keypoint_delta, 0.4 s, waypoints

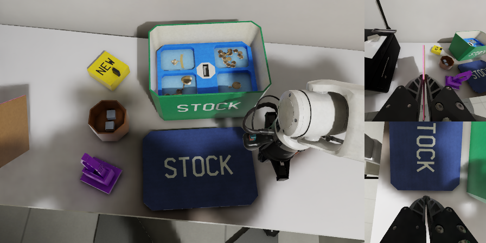R 190 731 222, -14 99 -1, -7 0 100, 0. L -389 560 178, 19 67 72, 98 -7 -19, 3. Camera 787, 0 92 40, 100 0 0

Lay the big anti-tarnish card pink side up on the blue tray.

R500500500 L550473551486509497504491508
